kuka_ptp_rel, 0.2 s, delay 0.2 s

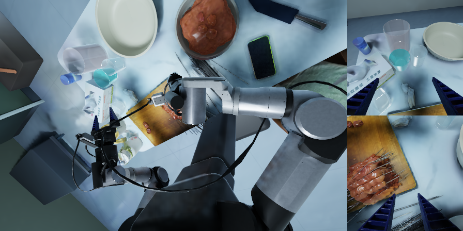R joints -42 -60 46 -115 -73 57 -107, 351 -84 131, 16 56 -81, 95 -32 -3, 44. L joints -9 9 8 -139 14 83 93, 443 230 240, 83 -10 -56, -13 -99 -2, 103. Camera 392 -399 787, -19 51 -84, -60 -74 -32

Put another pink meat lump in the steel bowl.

R: PTP_REL {A1 -1.81, A2 3.92, A3 1.72, A4 -0.04, A5 2.39, A6 1.14, A7 1.94}
